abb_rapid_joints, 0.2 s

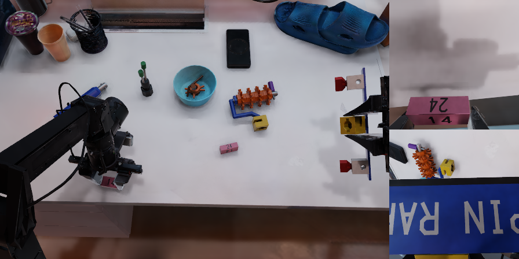R joints -16 90 91 -72 -38 67, 353 -275 231, 36 53 -77, -87 -10 -48, 34. L joints -15 109 76 -71 1 -6, 274 235 38, -28 3 -96, -12 -99 1, 46. Camera 17 -3 843, 46 5 -89, 5 -100 -3
T_ROB_R: MoveAbsJ [-15.5,90.1,90.6,-72.5,-38.2,67.0], vmax, fine, tool0;
T_ROB_R: g_MoveTo 34.0;
T_ROB_L: MoveAbsJ [-14.6,109.4,76.0,-71.5,1.1,-6.2], vmax, fine, tool0;
T_ROB_L: g_MoveTo 45.8;

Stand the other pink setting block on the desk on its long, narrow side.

T_ROB_R: g_MoveTo 23.2;
T_ROB_L: MoveAbsJ [-21.8,103.1,69.6,-61.7,1.1,-13.4], vmax, fine, tool0;
T_ROB_L: g_MoveTo 35.4;
